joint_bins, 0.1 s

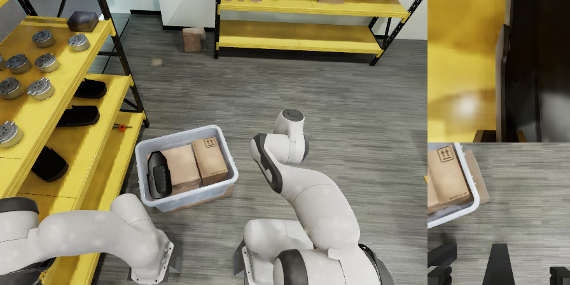R joints -1 -39 0 -159 -1 120 44, 324 -258 713, -1 -1 -100, 0 -100 1, 78. L joints 123 28 -16 -133 -19 159 74, -132 740 452, 23 8 -97, 96 13 24, 5. Camera -164 -13 1559, 55 1 -84, 5 -100 2

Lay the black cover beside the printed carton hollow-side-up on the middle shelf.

128 128 128 128 128 128 128 255 128 128 128 128 128 128 128 0
